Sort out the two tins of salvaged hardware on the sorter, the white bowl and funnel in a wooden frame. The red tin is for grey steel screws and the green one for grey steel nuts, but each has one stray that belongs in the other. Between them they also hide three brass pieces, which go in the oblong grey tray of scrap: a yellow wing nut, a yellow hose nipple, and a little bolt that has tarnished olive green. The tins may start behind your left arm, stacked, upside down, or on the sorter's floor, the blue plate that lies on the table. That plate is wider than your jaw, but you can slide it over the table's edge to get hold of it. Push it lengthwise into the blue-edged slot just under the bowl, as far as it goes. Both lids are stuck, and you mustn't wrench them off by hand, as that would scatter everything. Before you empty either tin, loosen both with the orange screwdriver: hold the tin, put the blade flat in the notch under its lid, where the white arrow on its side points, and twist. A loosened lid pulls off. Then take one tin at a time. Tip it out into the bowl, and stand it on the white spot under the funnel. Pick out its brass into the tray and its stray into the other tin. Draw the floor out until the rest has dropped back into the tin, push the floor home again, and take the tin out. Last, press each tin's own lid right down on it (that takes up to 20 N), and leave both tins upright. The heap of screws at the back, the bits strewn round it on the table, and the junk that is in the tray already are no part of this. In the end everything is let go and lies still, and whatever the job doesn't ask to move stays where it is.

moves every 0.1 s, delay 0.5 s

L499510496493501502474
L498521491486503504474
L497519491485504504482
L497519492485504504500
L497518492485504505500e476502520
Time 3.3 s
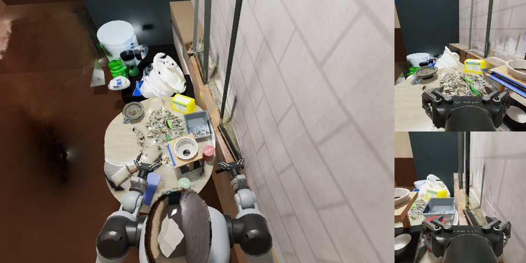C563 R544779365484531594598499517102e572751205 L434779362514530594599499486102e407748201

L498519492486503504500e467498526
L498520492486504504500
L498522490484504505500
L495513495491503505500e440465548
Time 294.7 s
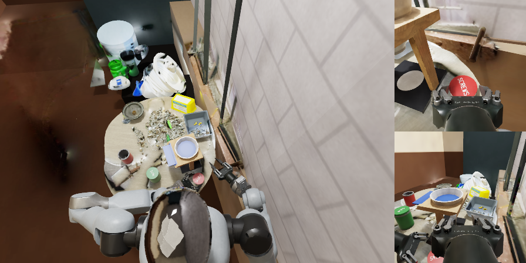C563 R520768346444538574580500560037e575747202 L504815333562562548562499422074e372740281

L499499502
hold
hold
L493486501
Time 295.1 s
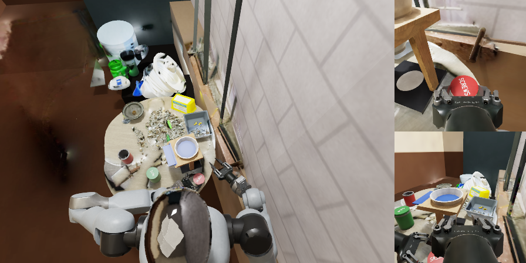C563 R520768346444538574580500560037e575747202 L504815333562562548562498422071e371740281

L485473500
L479471499
L476477497
L472482496
L472481497
L473481497
L473481497
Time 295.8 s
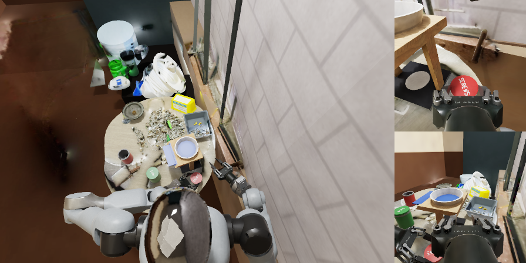C563 R520768346444538574580500560037e575747202 L499810333561563548563499422071e367735279

L473482497e483466480
L473482497e485465480
L472483496
L472483497
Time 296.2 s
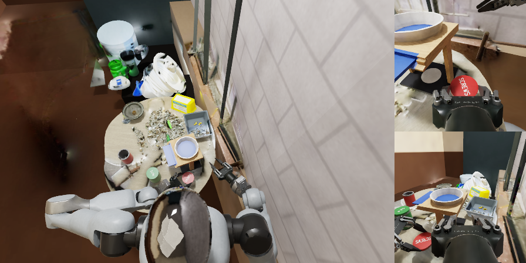C563 R520768346444538574580500560037e575747202 L487803332561563548563499422071e358722274

L472484496
L472483496
L472484496
L472484497
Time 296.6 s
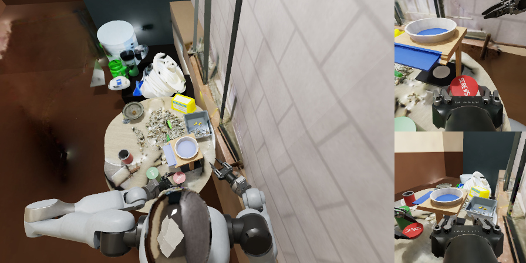C563 R520768346444538574580500560037e575747202 L476798330561562548563499422071e352709267

L472485498
L471486499
L471488501
L469491503
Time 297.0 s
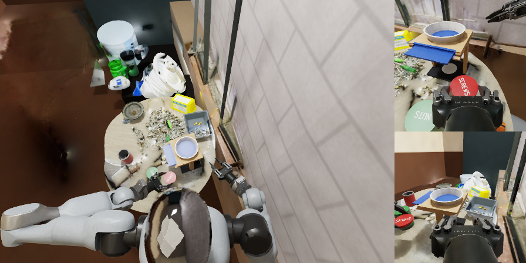C563 R520768346444538574580500560037e575747202 L463792329561562548563499422071e349692260

L467494505
L467495507
L466497508
L466498509e504484500
